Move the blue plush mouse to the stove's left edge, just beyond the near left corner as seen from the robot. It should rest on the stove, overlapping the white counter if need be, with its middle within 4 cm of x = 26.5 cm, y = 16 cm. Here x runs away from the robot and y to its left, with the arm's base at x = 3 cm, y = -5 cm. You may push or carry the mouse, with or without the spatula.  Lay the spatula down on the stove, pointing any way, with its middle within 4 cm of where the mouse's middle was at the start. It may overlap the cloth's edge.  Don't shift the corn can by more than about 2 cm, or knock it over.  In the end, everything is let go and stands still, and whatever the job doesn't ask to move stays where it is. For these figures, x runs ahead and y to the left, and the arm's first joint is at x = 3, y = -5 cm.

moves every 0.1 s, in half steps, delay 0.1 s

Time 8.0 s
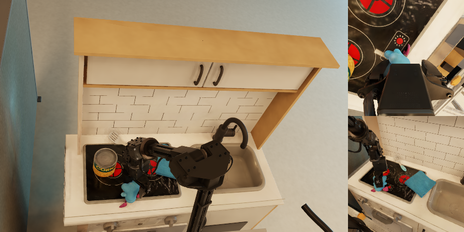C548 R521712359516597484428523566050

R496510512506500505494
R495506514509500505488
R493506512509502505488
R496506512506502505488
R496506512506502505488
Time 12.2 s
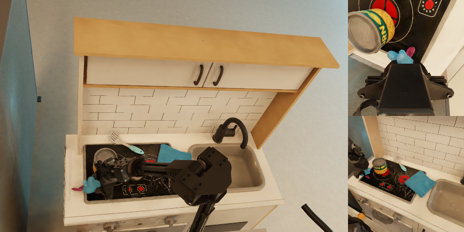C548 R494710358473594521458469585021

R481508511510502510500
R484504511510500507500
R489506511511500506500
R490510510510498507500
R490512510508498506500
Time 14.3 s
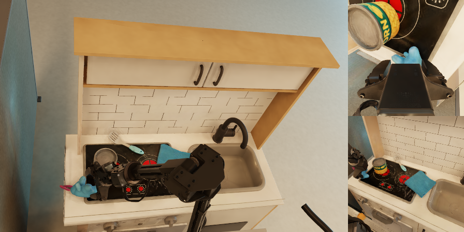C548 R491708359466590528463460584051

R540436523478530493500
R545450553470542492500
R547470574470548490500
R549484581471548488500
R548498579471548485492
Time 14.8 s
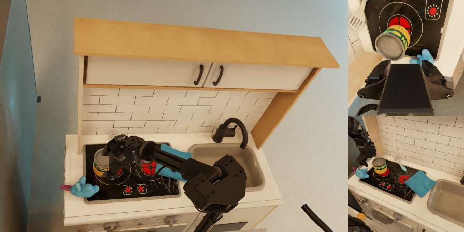C548 R501697372478596518490479597051

R545506580469548484492
R543516578472546484495
R542524577475548483500
R539538568475546481500
R534546561476544482500
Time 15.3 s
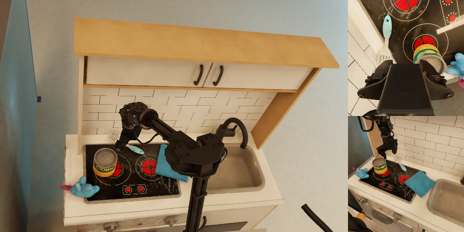C548 R508702394494600506531496595044

R525550539483526489500
R519548525492506497500
R514524508
R510506503
R506496505
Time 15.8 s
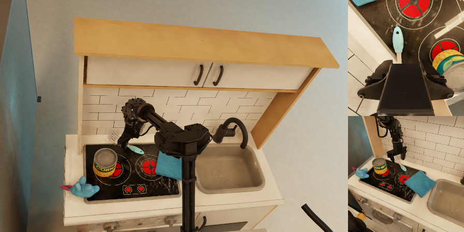C548 R511711399500600498541502591044

R506496505
R506494505
R506494505
R506496502
R504498501
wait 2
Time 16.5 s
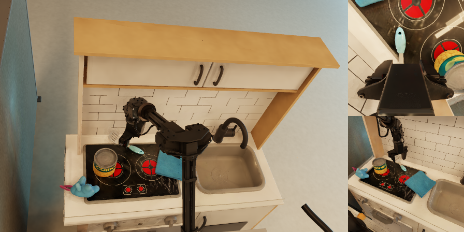C548 R512711400499600499542501591044

hold
R499520504
R495540509
R497552500
R500556497500500500500
R498540496
R497532498
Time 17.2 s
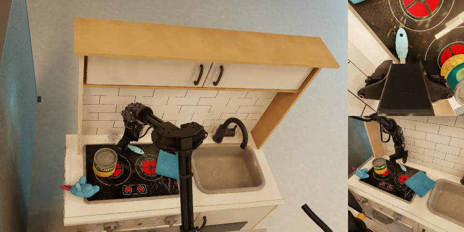C548 R512720401500600497542503591044

R496518499502500501460
R496508499502500501460
R497508498502500501471
R498510496500500500489
R497510498500500500489
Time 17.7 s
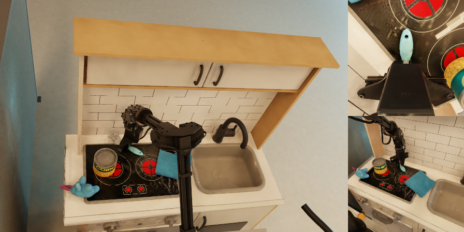C548 R512721401500600498542502591012

R495508496502500501489
R500490500
R500472503
R504454498498504499490
R507444490497508498490
R510444477498512499490
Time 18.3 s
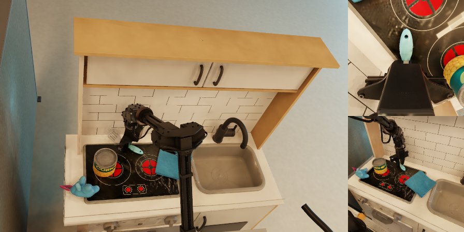C548 R511716402499600500543500590012

R516454462500516500490
R513472470497510498490
R506484489
R502492497
R504492495
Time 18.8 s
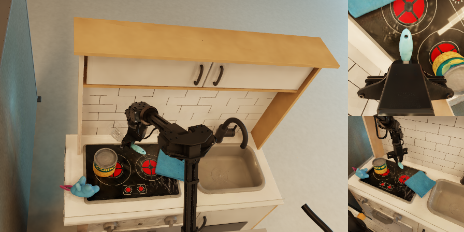C548 R513711397499600500549500587012

R502492497
R502492497
R502492497
R504494495
R501498496
hold
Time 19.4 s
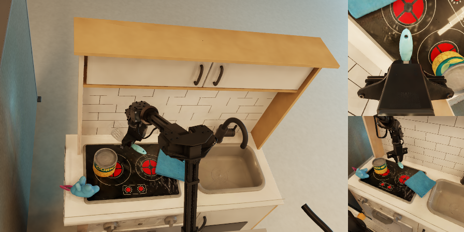C548 R513711397499600500549500587012

hold
hold
hold
R509500479500508500490
R514500458499516502490
R523502444502520501490
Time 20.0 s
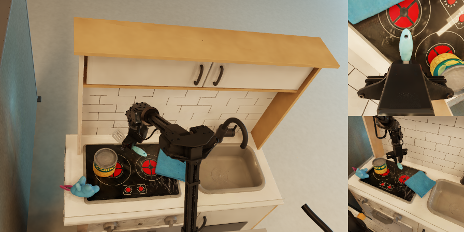C548 R516711392501600496554503584012

R524506443505524504490
R515504464509518505490
R511512473509514505490
R510520477509514505490
R509520479508514503490
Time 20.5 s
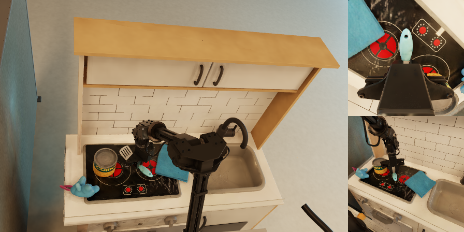C548 R522714379502600494565503576012

R502512494508508503490
R498514503508504503490
R497520508508504503490
R496522505508504503490
R495522506508504503490
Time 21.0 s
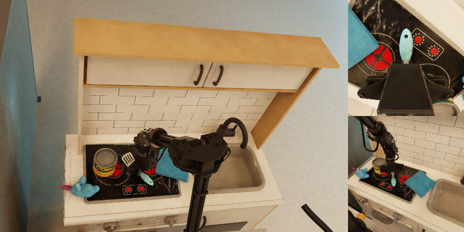C548 R523716377502600496569502573012

R496520505506502502490
R495514506506502502490
R495516506505500504490
R494518508506500505490
R495516509508500503490
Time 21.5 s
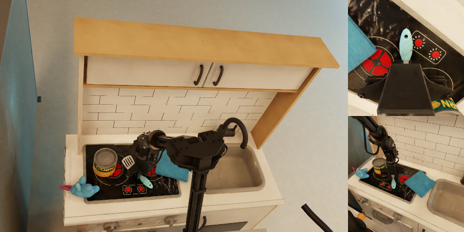C548 R523720376502600495570502572012

R494512508508500503520
R493506510508500503520
R495506509508500503515
R495506509508500503500
R495506509506500505500
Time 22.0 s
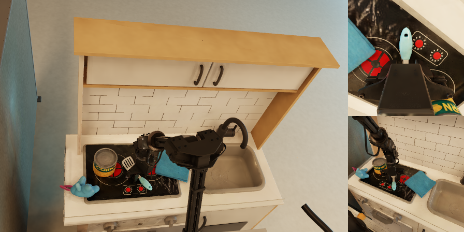C548 R523721377502600497570501572030

R496504505
R498502503
hold
hold
hold
